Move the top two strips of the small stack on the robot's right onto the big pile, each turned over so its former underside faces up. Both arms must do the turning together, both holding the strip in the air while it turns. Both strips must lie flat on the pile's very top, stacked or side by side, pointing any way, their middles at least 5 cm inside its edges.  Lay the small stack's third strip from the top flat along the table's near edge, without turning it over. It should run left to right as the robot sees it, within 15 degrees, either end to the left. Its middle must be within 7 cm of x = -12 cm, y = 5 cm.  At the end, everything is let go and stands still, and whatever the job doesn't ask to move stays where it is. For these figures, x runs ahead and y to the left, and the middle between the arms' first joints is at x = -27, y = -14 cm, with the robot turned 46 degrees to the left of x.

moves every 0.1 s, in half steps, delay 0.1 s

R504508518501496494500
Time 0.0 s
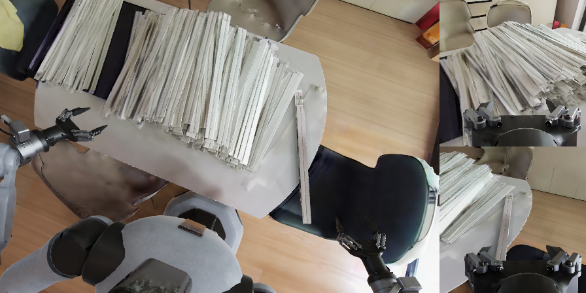C578 R605694237498560580600499504090e554663108 L399694320556558559572499431090e352661186

R506514534501490485500
R505518540500480473492e541462507
R504518538500474465492e541456507
R502526534498466455489
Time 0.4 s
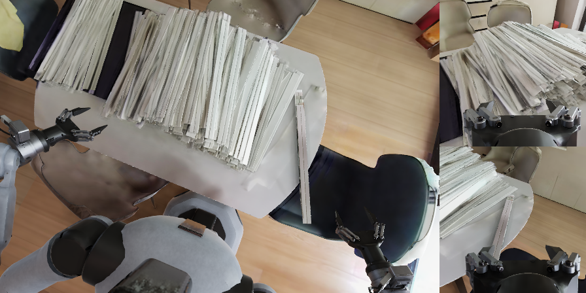C578 R607696244499560580598483514086e559660109 L399694320556558559572499431090e352661186

R501524541498460447493
R498526544500458445491
R496526544499458443494
R491530543499456443491
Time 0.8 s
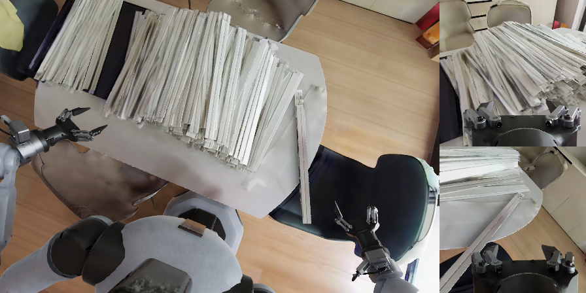C578 R608701252500561579575447540074e568655113 L399694320556558559572499431090e352661186

R486528546499454441493
R483530543499456441490
R479530544499456443493
R476534540499454443491
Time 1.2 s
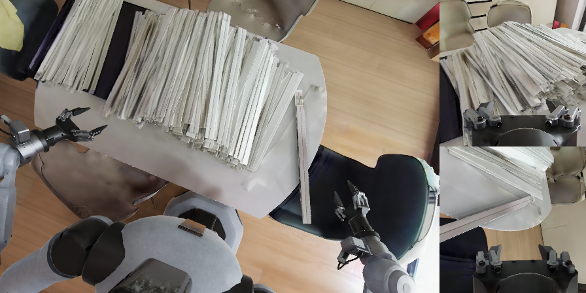C578 R607706262502561580528423558064e576652118 L399694320556558559572499431090e352661186

R476534540499454443494
R475536536499456443494
R473536535499456443500
R469538534499454443500
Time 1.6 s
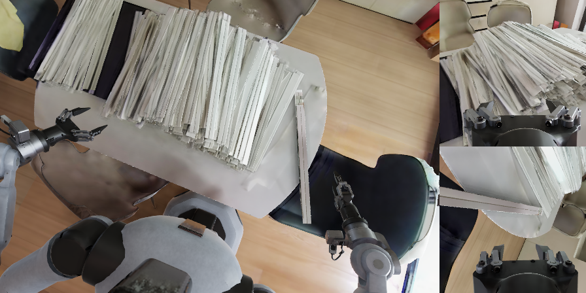C578 R604713270504559580473423558055e583649124 L399694320556558559572499431090e352661186

R468538532497454443500
R469542527498456445500
R471540527499456443500
R472546523499456443500
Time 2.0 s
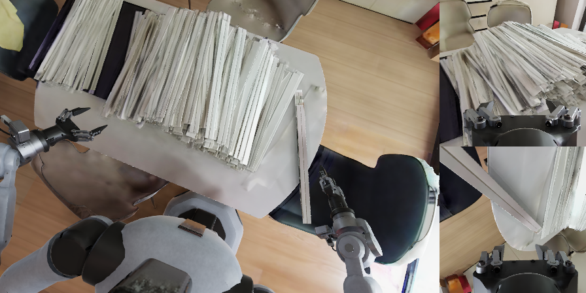C578 R599720277503558581426447541054e591645131 L399694320556558559572499431090e352661186

R474546522499456443500
R477548516498460445500
R476548514499462449500
R476560514498472464500
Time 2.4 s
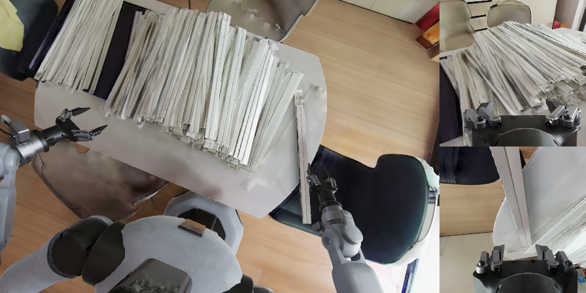C578 R594728282502557582402485513054e598642141 L399694320556558559572499431090e352661186

R478570511497482478500
R484562504498492490500
R496552499
R500530498
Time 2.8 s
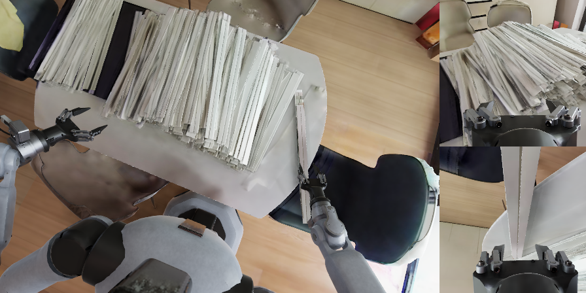C578 R590739284501557582400499502054e604642152 L399694320556558559572499431090e352661186

R502512498
R502502498
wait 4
R500508498
R496512499
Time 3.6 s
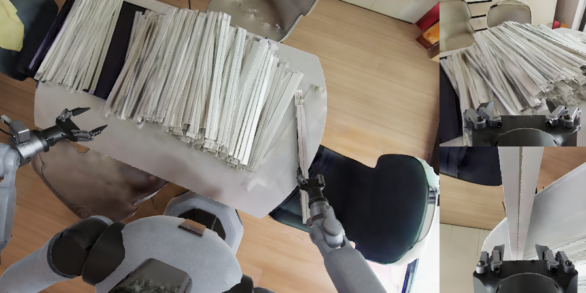C578 R590742284501557582400499502054e605642154 L399694320556558559572499431090e352661186

R496516501
R498514500
R500514500
R500512500
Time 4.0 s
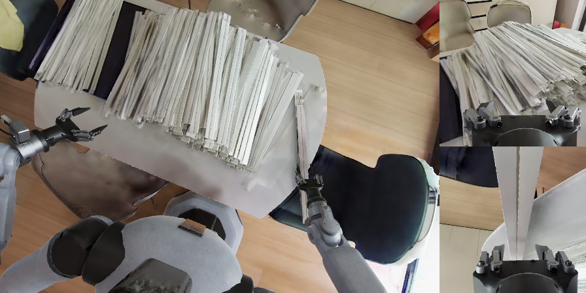C578 R590744284501557582400499502054e606642157 L399694320556558559572499431090e352661186

R500510500
R502508500
R500506500
R500504500
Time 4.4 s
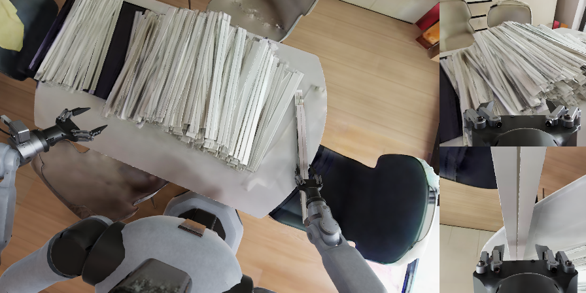C578 R590746284501557582400500502054e606642158 L399694320556558559572499431090e352661186

hold
hold
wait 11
R500500500500500500481
R500500500500500500481
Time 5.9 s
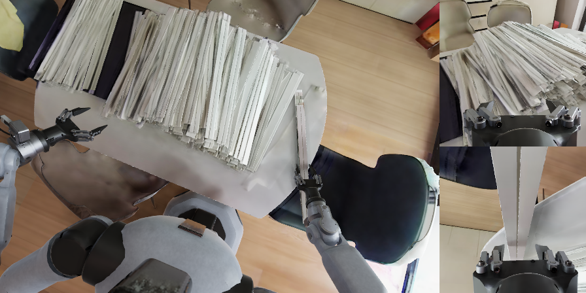C578 R590746284501557582400500502052e607642159 L399694320556558559572499431090e352661186

R500500500500500500487
hold
hold
hold
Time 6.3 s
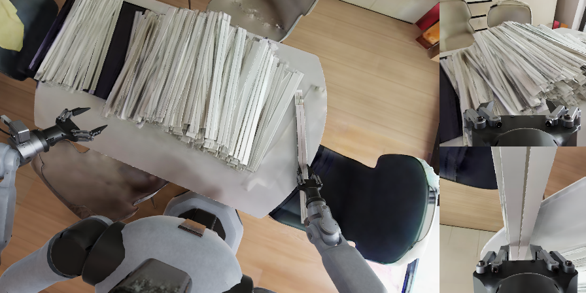C578 R590746284501557582400500502036e607642159 L399694320556558559572499431090e352661186

hold
R500502500
R500504500
R500504500
hold
R500502500500500500484
R500502500500500500484
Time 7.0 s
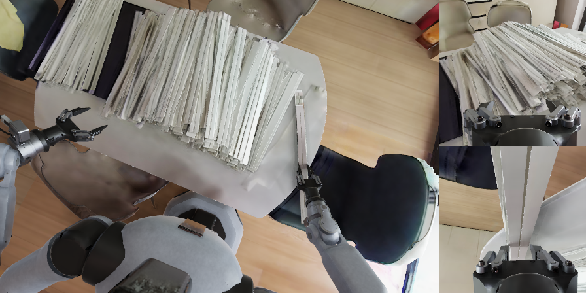C578 R590747284501557582400500502034e607642159 L399694320556558559572499431090e352661186

R500502498500500500488
R502502498500500500488
R502502498498500498488
hold
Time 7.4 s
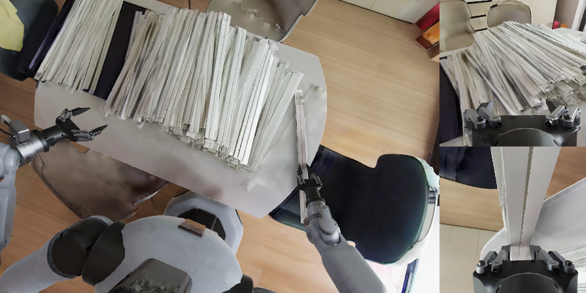C578 R590747284501557582400500502033e607642159 L399694320556558559572499431090e352661186

hold
hold
hold
R500490498
